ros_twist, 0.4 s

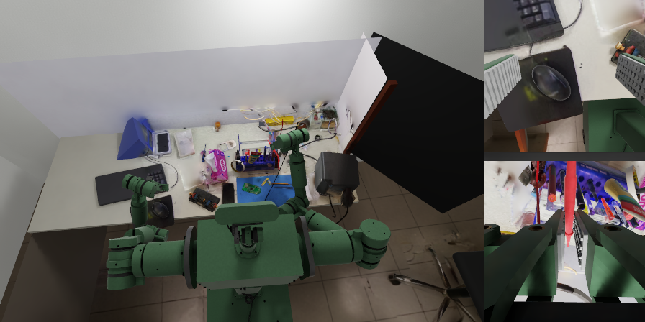R 569 -179 272, 43 22 -87, -32 94 7, 8. L 398 432 198, 31 -1 -95, -2 -100 1, 85. Camera -158 12 1395, 50 -1 -86, -6 -100 -2

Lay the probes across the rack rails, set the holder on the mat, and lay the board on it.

right_twist: {linear: {x: 0.220, y: 0.034, z: -0.093}, angular: {x: 0.03, y: 0.06, z: -0.77}}
right_gripper: {position: 0.004}
left_twist: {linear: {x: 0.000, y: 0.000, z: 0.000}, angular: {x: 0.00, y: 0.00, z: 0.00}}
left_gripper: {position: 0.085}
